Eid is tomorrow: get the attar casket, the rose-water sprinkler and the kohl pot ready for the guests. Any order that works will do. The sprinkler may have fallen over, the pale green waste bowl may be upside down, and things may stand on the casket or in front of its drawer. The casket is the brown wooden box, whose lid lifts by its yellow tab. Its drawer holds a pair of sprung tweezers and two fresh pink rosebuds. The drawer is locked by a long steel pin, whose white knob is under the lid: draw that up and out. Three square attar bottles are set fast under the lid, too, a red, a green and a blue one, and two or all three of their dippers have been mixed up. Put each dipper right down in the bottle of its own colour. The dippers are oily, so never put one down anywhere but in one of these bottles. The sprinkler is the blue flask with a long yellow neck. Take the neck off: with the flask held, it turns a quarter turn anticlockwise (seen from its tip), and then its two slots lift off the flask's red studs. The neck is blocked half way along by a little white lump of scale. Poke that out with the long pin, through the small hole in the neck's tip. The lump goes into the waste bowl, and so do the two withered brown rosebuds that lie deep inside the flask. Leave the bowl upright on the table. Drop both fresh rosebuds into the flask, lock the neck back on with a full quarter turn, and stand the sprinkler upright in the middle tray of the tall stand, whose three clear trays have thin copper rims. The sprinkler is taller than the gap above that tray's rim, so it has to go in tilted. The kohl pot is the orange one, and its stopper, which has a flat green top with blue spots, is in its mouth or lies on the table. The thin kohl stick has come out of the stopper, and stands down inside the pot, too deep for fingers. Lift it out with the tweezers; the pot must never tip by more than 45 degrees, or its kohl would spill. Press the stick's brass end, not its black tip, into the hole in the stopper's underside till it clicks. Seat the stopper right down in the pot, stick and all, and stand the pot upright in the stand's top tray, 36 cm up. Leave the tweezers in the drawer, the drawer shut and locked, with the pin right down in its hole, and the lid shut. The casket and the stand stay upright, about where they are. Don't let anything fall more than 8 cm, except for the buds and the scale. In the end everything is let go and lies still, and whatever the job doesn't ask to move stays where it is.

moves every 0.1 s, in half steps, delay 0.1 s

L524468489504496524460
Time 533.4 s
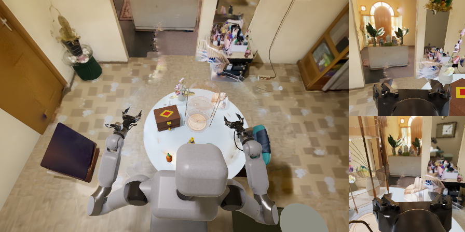C561 R596775408476529593597501525088e624781252 L433771415526524593596499473089e397780261

L548434480510492545460
L577414472515498552460e441436530
L579422471515498554467e425408544
L578464469515504554479
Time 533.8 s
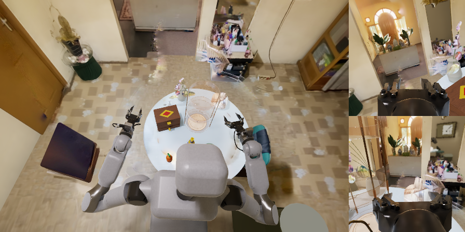C561 R596775408476529593597501525088e624781252 L440759412512524596594530481043e392774264

L580492469517510553489
L573526471517510551500e456418531
L573536471518512551500e462426537
L572548470518518549500
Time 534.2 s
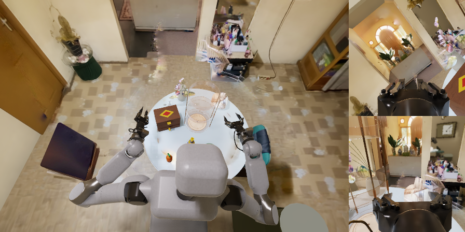C561 R596775408476529593597501525088e624781252 L454758406508512599570570486027e381757271

L572546470519522546500
L563548473518524544500
L561550474518528543500
L557572475517530541500
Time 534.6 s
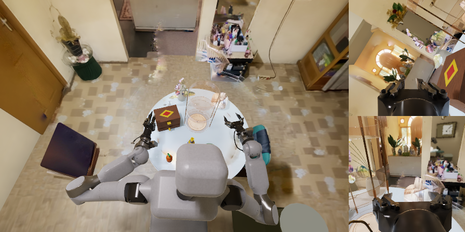C561 R596775408476529593597501525088e624781252 L469765400524501597541590489027e379751275

L553594476518532538500
L548620478515532535500
L543632482513532531500
L541636483513534529500
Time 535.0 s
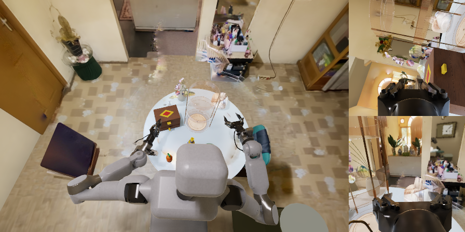C561 R596775408476529593597501525088e624781252 L481785395548496588515599496027e379753276

L539634484515534531500
L519582493509518518500
L499532503
hold
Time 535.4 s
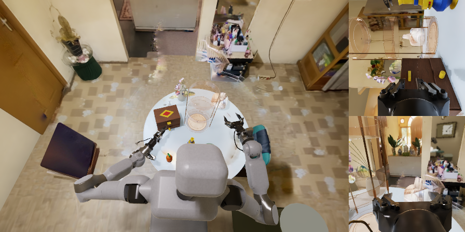C561 R596775408476529593597501525088e624781252 L486802393560498580501600501027e382760278

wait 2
L511498513
L520500525
L524498530
L523500528
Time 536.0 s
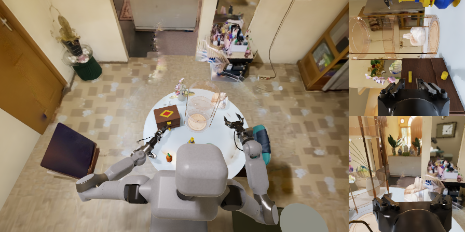C561 R596775408476529593597501525088e624781252 L488801397560498580502600501027e384763280

L523500528
L524500530
L515500518
L506500504
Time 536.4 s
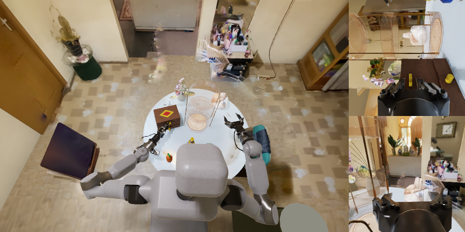C561 R596775408476529593597501525088e624781252 L492801402560498580502600502027e386767283

L501494502491500499500
L499484504483500495500
L501460508476500492500
L498452513471500489500
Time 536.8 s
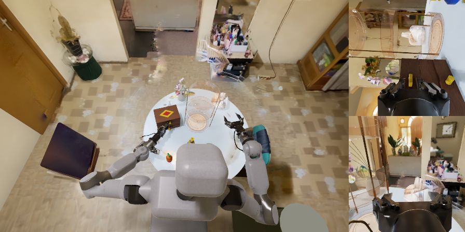C561 R596775408476529593597501525088e624781252 L492800402560507579505599488027e385765283

L497442520470500488500
L496444523468498488500
L492448526468498488500
L491448529468498488500
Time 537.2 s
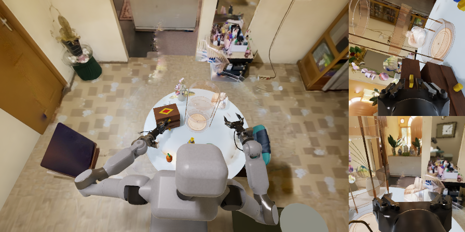C561 R596775408476529593597501525088e624781252 L492792406561522576514592463027e382759286

L489452534469498490500
L488454536469496490500
L486458539468496488500
L486460543468496488500
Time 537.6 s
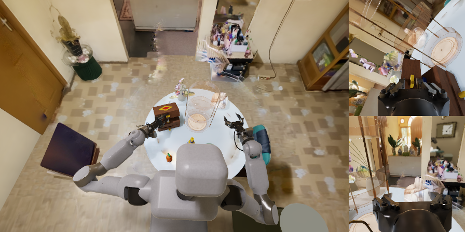C561 R596775408476529593597501525088e624781252 L490785411563536569521578441027e383757292

L485464546467496491500
L484468549467496491500
L484472549466496489500
L484476549466496489500
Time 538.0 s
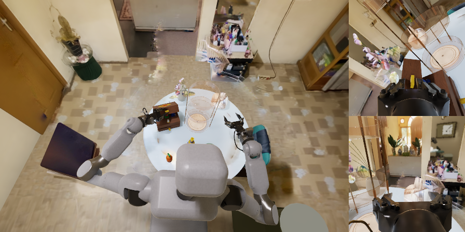C561 R596775408476529593597501525088e624781252 L488779418565548559527558423027e386758302

L482480551466494489500
L482484551464494490500
L484490550464496490500
L484494550464496490500
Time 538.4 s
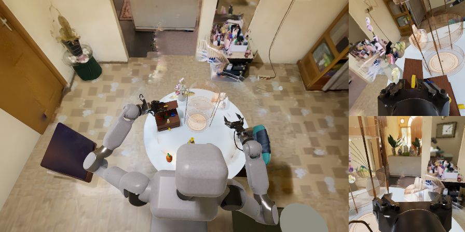C561 R596775408476529593597501525088e624781252 L486776427568557547533534412027e393758316

L484498550462496490500
L484500550463496492500
L484504550462496490500
L487508545467496491500
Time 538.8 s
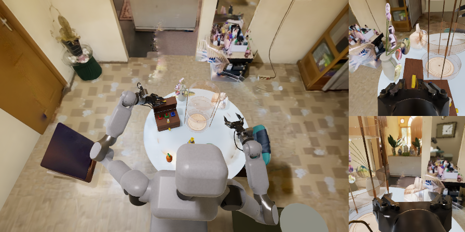C561 R596775408476529593597501525088e624781252 L483776436571562532535507407027e400754329

L488508532479496495500
L490508525482496496500e516462532
L493508522480498497500e517456534
L491510522482498498500
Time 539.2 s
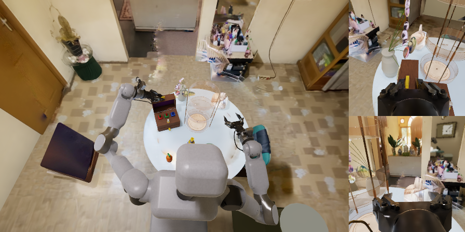C561 R596775408476529593597501525088e624781252 L482778441573564523537491408027e405748337

L494506519486498497500
L495504510491500499500
L497504510491500499500e508470516
L498506511489500498500e511464519
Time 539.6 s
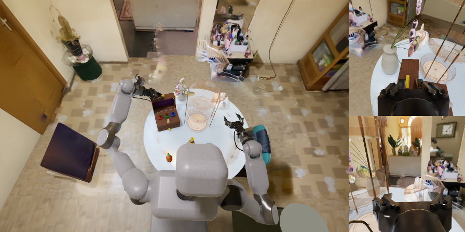C561 R596775408476529593597501525088e624781252 L481778444575564518537483409027e409743342

L493510515489498500500
L494508513489498498500
L496504508493500498500
L498504505
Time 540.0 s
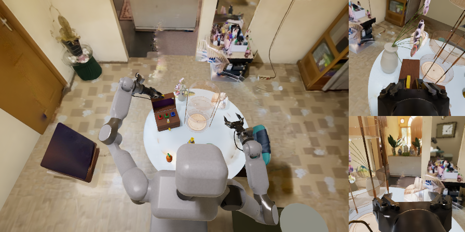C561 R596775408476529593597501525088e624781252 L480779446576564514537476410027e412739346

hold
hold
hold
R453504470483496494460 L476480494500500500505
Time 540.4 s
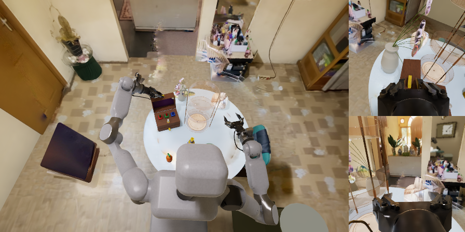C561 R596775408476529593597501525088e628776253 L480779446576564515537476410027e411739345

R404508441467492486460 L451458488502500499505
R370496428463484481460e642292544 L434440477522488490500
R372510423460484478473e622272583 L437436461538478482500e371534366
R374504429463486479485 L441446438543476478500e371538338
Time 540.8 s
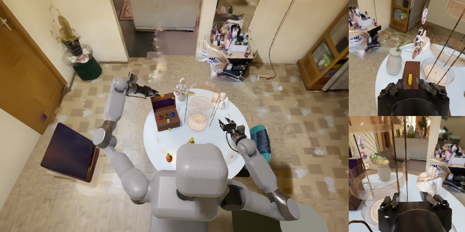C561 R576777395475554580595499530038e643755261 L468768444578555530544486412031e400740332

R374490435468486482494 L453448434545480477500
R369468445474490486500e503420665 L461450433543480478500
R354452444473492484500e482422702 L457454435541476479500
R335438443474490482500e454430742 L482494428527468482500
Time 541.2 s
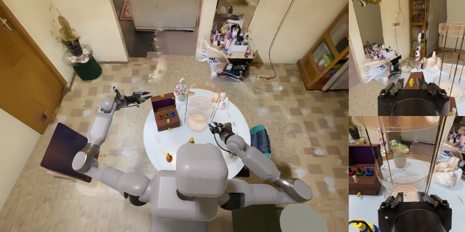C561 R557774389472565571594502535032e647738284 L457755433577526559559506420031e381741302

R319424440475488479500e423418775 L506538423514458484500
R309432450480484473500e391402786 L543590419485468501500
R315444465486484473500e363390767 L559622421463480516500
R352494513497490480500e373428689 L558614438458488524500
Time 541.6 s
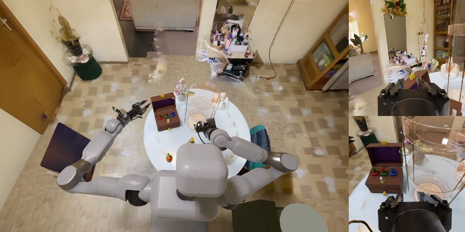C561 R525765382472575560592502540032e635734317 L459769421558530576579504439031e375735286

R394544560507496495500 L555614446455492527500
R425584574505500502500 L554602455455492527500
R425590570504500505500e444532544 L552600456455490529500
R429592573504500505500e442524540 L537552474476496515500
